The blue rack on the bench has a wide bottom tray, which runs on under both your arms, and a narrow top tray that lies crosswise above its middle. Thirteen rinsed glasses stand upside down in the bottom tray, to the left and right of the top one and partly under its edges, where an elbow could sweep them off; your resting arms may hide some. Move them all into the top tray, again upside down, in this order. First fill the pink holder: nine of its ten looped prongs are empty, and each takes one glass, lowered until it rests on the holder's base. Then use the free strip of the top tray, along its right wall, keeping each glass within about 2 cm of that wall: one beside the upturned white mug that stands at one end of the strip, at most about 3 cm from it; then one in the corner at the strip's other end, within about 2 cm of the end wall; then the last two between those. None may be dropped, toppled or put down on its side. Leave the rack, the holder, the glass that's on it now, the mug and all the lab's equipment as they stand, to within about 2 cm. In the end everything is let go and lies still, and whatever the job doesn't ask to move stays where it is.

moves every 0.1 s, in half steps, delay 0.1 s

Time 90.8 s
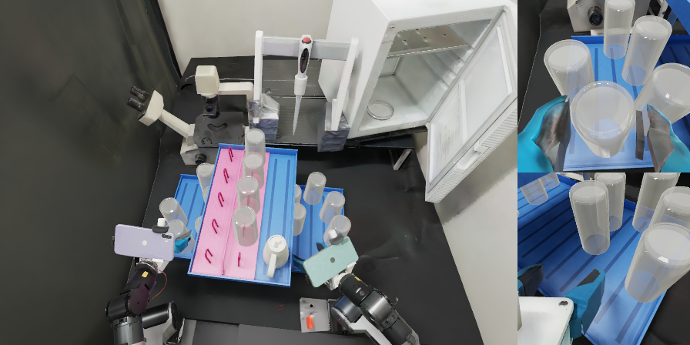C556 R536731326463562569588500547080 L432711340511560580599499487053

L498340525505506504490
L508336534505512504490
L514338540506514502490
L525354552508516501490
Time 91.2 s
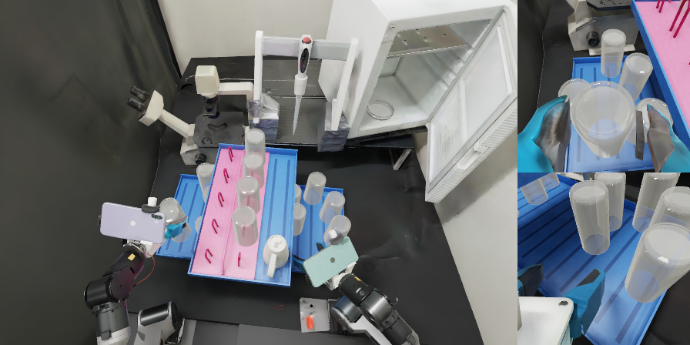C556 R536731326463562569588500547080 L433690344515561578598499482053

L533364559511518499490
L547366579516522497490
L555364594518526496490
L566362604521530494490
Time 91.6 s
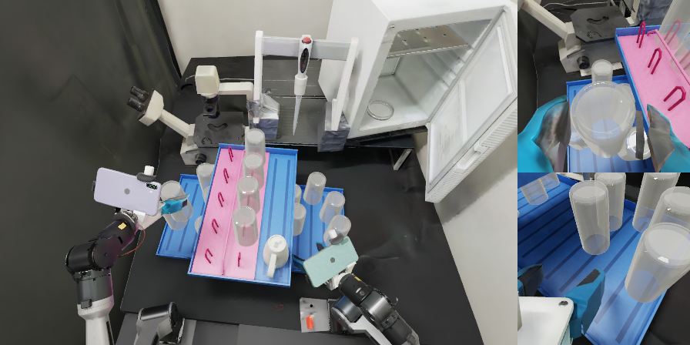C556 R536731326463562569588500547080 L439673357525560576596497471053

L577364606523532493490
L587370607527534494490
L594370605530536493490
L596382599530536491490
